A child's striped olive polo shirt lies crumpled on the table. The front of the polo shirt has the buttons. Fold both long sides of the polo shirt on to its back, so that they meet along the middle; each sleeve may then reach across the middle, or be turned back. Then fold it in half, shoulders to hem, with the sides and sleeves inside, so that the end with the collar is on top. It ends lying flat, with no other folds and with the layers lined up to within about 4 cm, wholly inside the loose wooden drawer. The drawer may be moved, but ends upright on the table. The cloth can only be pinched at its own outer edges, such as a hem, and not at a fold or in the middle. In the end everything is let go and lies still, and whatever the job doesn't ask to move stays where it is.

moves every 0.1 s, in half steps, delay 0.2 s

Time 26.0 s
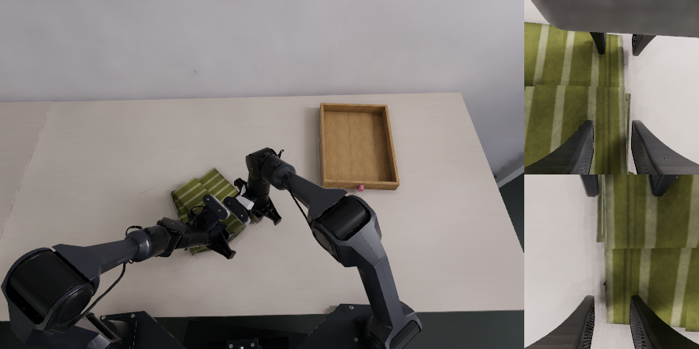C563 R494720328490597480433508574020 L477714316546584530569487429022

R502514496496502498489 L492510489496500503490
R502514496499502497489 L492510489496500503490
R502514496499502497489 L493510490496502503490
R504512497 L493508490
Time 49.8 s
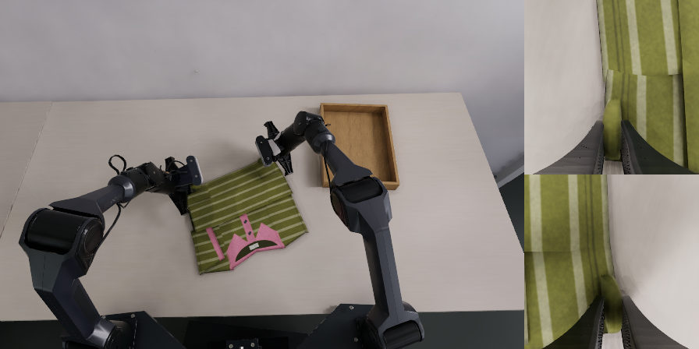C563 R502720376454588510464471589012 L447719350526592530532521408012

R507354510516508503490 L501370536514508504490
R509346509518510504490 L498366537515508505490
R512346508518510504490 L496364536517510506490
R512346508522510506490 L496364536520510505490
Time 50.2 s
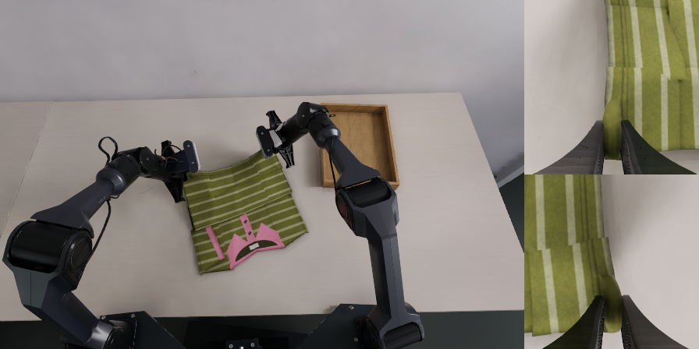C563 R503705377454587517467466588012 L448701354526591534527527407012

R514344509524510505490 L496362538522512506490
R515344509528510506490 L495362540523512507490
R517346510530512507490 L494362541526514506490
R517348515532510508490 L492364545530514507490
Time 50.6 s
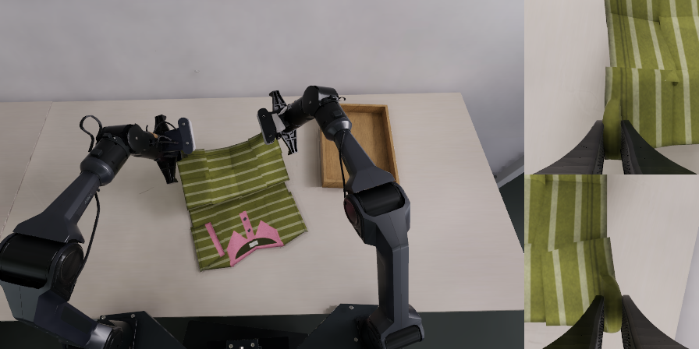C563 R504685378453584527472457586012 L449680360526588541519537409012

R517348519536510508490 L492366549532516506490
R518350522538510509490 L492366554537518506490
R518350522542510509490 L493368558540518505490
R518348524546510510490 L493376558541518506490
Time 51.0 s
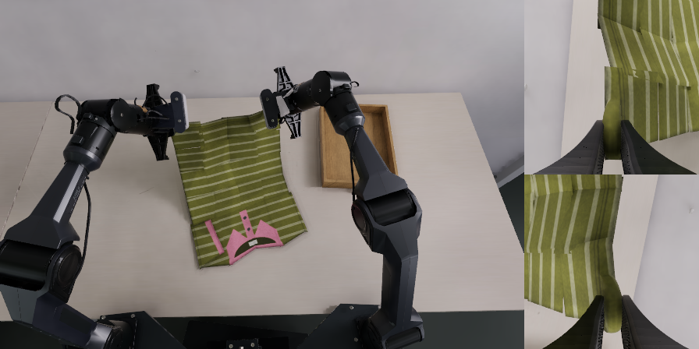C563 R505664381452577541477443579012 L449659367527581552510551415012

R519346526550510512490 L495378557543518502490
R519348526552508511490 L498382556544518501490
R520350527552506511490 L500382557547516500490
R519356531555506510490 L499388559547514498490
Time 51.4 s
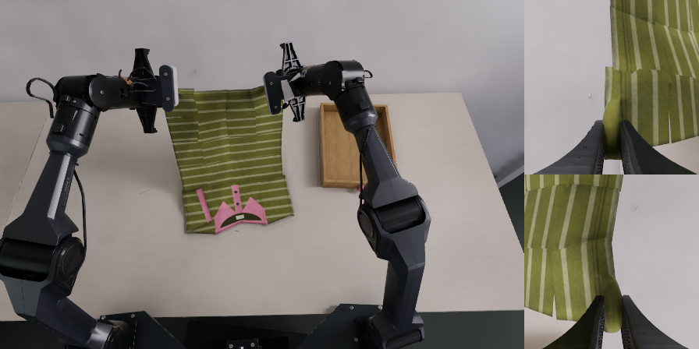C563 R507646385450565558483428567012 L448640376531569566499569428012

R518362533555506510490 L498390561550510497490
R515366534556508513490 L496394565552508493490
R513368533555508515490 L494398564554504492490
R514372531557510516490 L494400561554500492490
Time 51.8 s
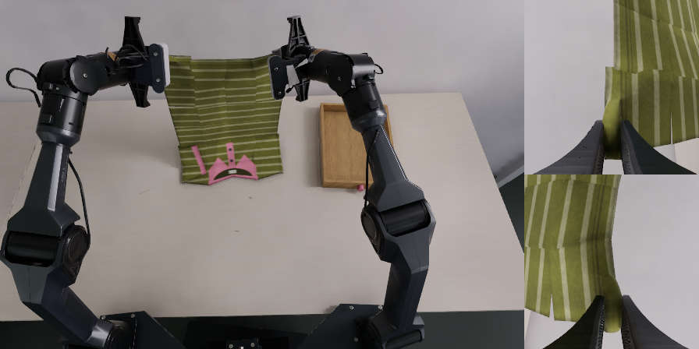C563 R508630392450547573487413547012 L449624385536552577493584446012

R517374530557512516490 L493400558553496490490
R516384527554512516490 L492402554552492489490
R516392523550512517490 L490406550550490488490
R512416517540510514490 L491422538541492488490
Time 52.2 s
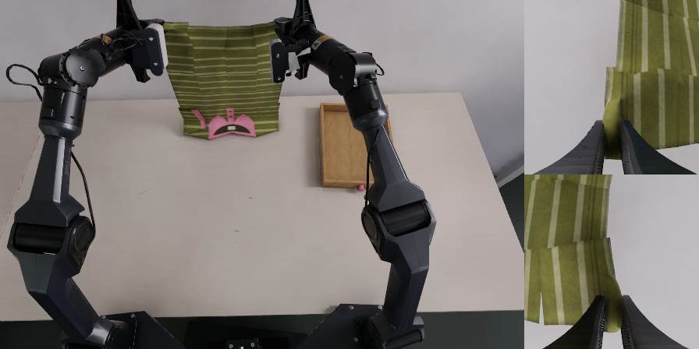C563 R509615398451522584494403522012 L449612394539530587495595469012

R508434511531510510490 L492436527534492489490
R505448503521506508490 L493454514521496492490
R504458495514504507490 L495464506514498493490
R502462492511502505490 L497472501511498496490
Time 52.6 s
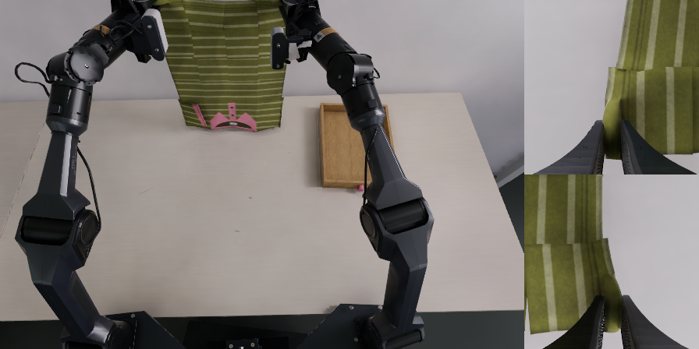C563 R511607403455505589499400505012 L448604401536513593500599487012

R502462490509500504490 L496474500509498495490
R502466490507500503490 L496476500509498495490
R501466489507500503490 L496478498506498496490
R501470489507500503490 L498480499506500496490
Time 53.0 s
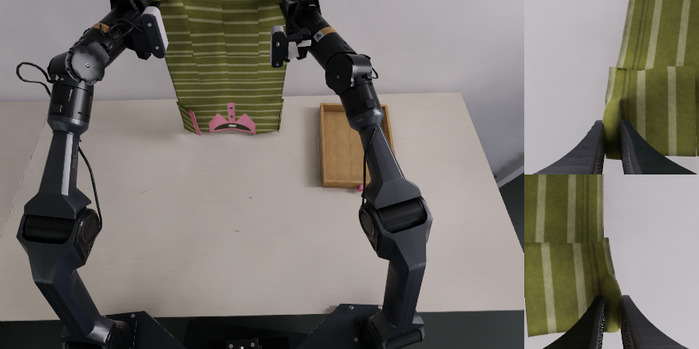C563 R511606404456502590500400503012 L448602401535510593500599489012

R502478492 L498484499
R503484493 L498490499
R503486495 L497498501
R502492496
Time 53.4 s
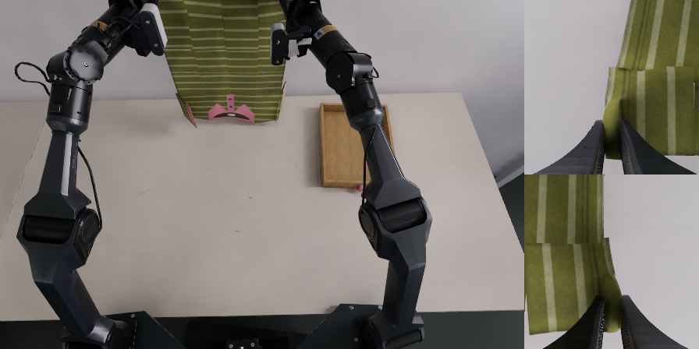C563 R511603403456500590501400501012 L448600401536507593502600492012

R501498498
hold
hold
R499504502
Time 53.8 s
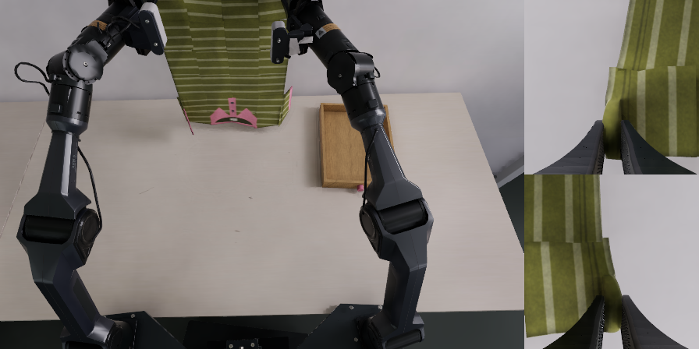C563 R512601402456498590502400499012 L448599401536506593502600493012

R499506502
R499504502
R499504502
hold
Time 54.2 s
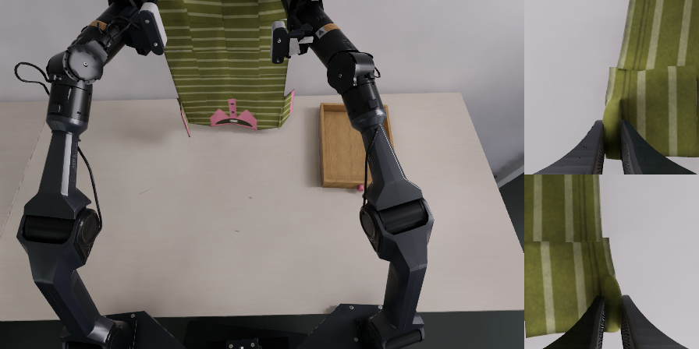C563 R512601402456498590502400499012 L448599401536506593502600493012

hold
hold
hold
hold
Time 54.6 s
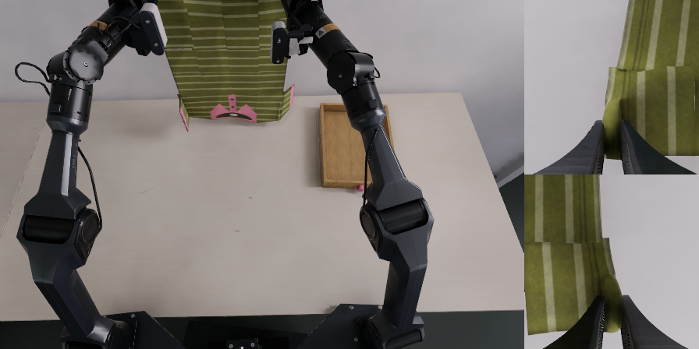C563 R512602402456498590502400499012 L448600401536506593502600492012

hold
hold
hold
hold
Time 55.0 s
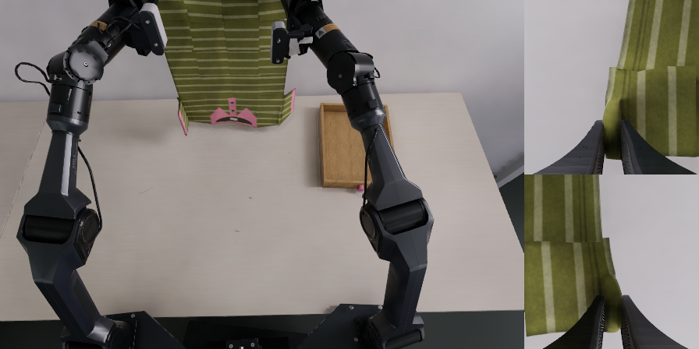C563 R512602402456498590502400499012 L448600401536506593502600492012

hold
hold
hold
hold
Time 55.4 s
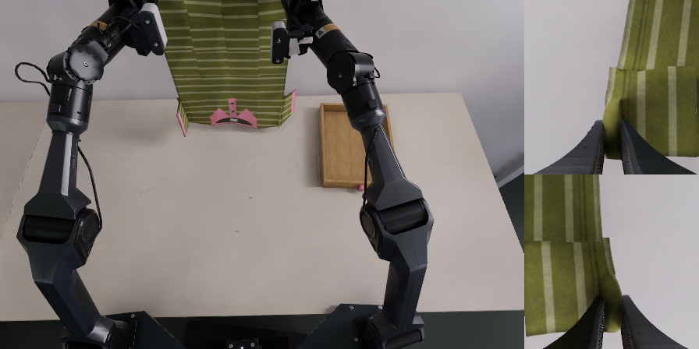C563 R512602402456498590502400499012 L448600401536506593502600492012

hold
hold
hold
hold
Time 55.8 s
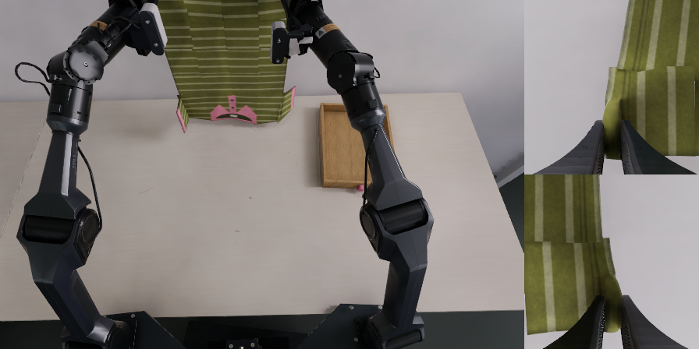C563 R512602402456498590502400499012 L448600401536506593502600492012

hold
hold
hold
hold
